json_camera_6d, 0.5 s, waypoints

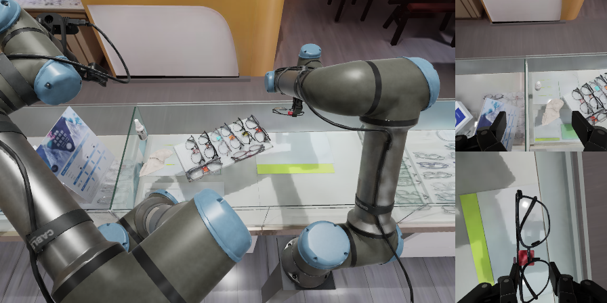R 306 -185 1228, 0 57 82, 11 -82 57, 44. L -380 -186 732, 0 10 100, 100 1 0, 88. Camera 916, 0 -57 -82
{"right": {"position": [0.306, -0.185, 1.228], "rotation": [-0.994, -0.091, 0.061, 0.109, -0.817, 0.566], "gripper": 0.044}, "left": {"position": [-0.380, -0.186, 0.732], "rotation": [0.006, -0.995, 0.099, 1.000, 0.006, 0.000], "gripper": 0.088}}

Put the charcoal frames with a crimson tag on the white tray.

{"right": {"position": [0.306, -0.194, 1.215], "rotation": [-0.994, -0.091, 0.061, 0.109, -0.817, 0.566], "gripper": 0.004}, "left": {"position": [-0.380, -0.186, 0.732], "rotation": [0.006, -0.995, 0.099, 1.000, 0.006, 0.001], "gripper": 0.088}}
